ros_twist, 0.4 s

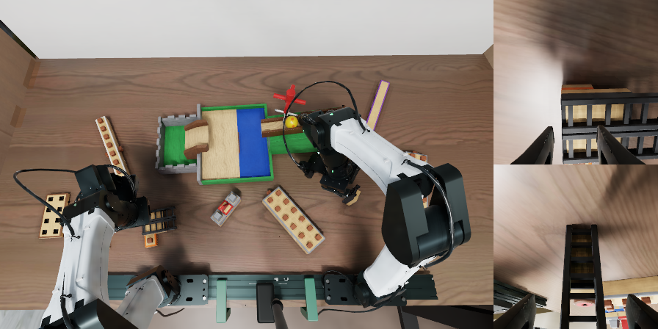R 258 -218 91, -25 -43 -87, 87 -50 0, 56. L 187 334 78, 16 3 -99, 19 -98 0, 29. Camera 60 37 806, 34 2 -94, 0 -100 -2

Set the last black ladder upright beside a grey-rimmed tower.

right_twist: {linear: {x: -0.011, y: -0.027, z: -0.053}, angular: {x: -0.01, y: 0.00, z: 0.01}}
right_gripper: {position: 0.057}
left_twist: {linear: {x: 0.000, y: 0.000, z: 0.000}, angular: {x: 0.00, y: 0.00, z: 0.00}}
left_gripper: {position: 0.028}
